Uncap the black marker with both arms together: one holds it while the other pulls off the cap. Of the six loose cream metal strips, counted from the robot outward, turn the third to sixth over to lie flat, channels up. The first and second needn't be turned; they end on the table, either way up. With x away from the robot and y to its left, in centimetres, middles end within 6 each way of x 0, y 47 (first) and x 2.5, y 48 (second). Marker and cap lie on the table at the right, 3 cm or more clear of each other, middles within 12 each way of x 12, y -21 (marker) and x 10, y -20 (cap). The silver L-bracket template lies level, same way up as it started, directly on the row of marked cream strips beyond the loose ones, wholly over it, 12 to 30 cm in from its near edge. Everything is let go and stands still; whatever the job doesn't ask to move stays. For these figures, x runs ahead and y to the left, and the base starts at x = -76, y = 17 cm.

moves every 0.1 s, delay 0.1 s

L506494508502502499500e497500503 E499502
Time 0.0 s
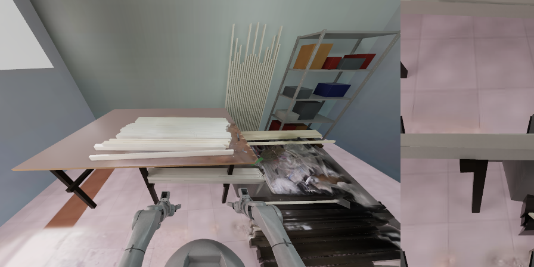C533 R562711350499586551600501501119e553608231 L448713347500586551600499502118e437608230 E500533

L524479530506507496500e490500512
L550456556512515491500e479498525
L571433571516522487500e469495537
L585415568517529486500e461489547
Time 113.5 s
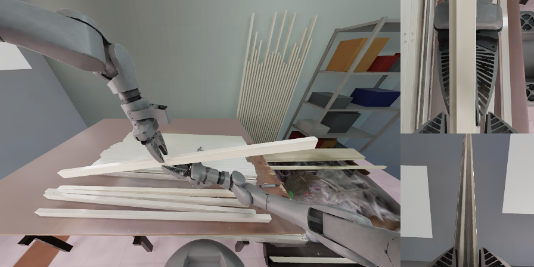C533 R459599334405469504495501400021e590603268 L461589335520598501496501400040e404473267 E500533

hold
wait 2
R500505499492502501490
R500510498484503501490
R499514495480503501490
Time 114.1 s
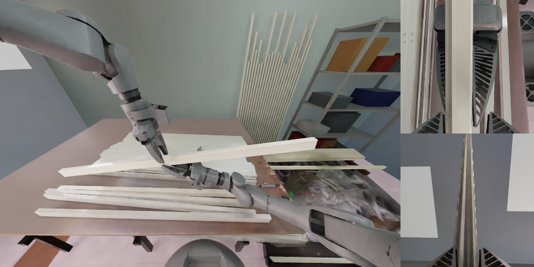C533 R458601335406469512492486401021e592604264 L462589334520598500496501400040e404473266 E500533

R498513496480504502490
R497512497480504502490
R496512497480504502490
R496512497481503502490
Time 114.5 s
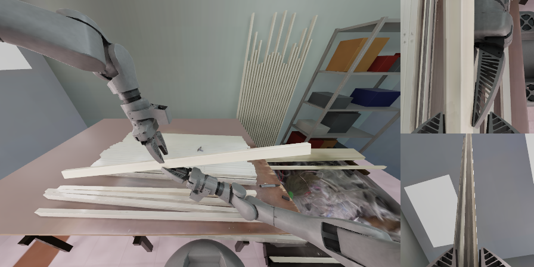C533 R457606335408472526487459410020e595604258 L461589334520598500496501400040e404473266 E500533

R495512497481503503490
R494511499481503503490
R493510499481503503490
R492509500481503503490 L496504501
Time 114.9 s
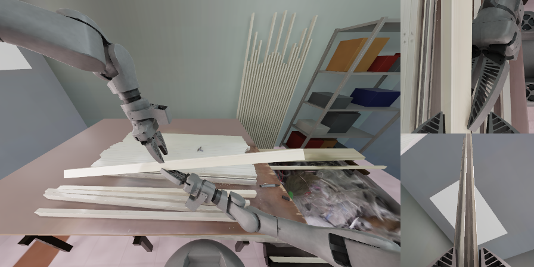C533 R455610336410476537485438423020e596605253 L461589334520598500496501400040e404473267 E500533

R492509500481503504490 L492507502500500501500
R491508500481502504490 L491508504e504498503
R490508500481502504490 L492508504500501502500e505498503
R490507501481502504490 L493506506
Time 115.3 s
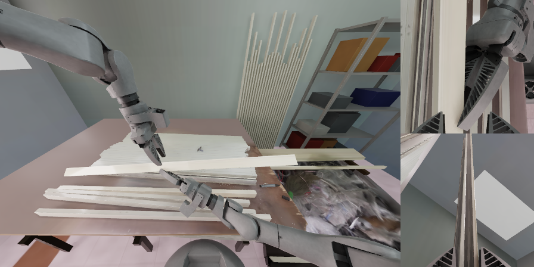C533 R452614338413484546485418444020e595606250 L458593334519598499497500400040e404474267 E500533

R490506502481502504490 L492507505501501502500
R490504504482502504490 L491508504501501502482
R490504504482502505490 L491508505501501502482
R490504505482501505490 L492509505501501502492
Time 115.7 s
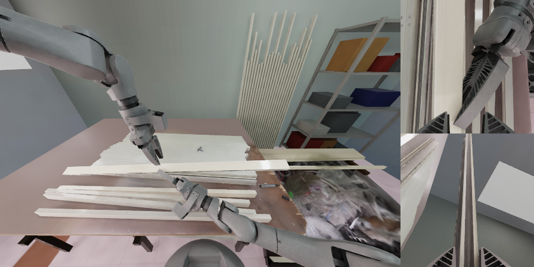C533 R449619340415495553489404474020e592608249 L454596336516599500497500400021e405474269 E500533

R490504505481501504490 L491509505
R490503506482501504490 L491508505500501502500
R489503505482501505490e487505498 L492508505
R489504506482501504490e486505498 L491508505501500502500e495507504
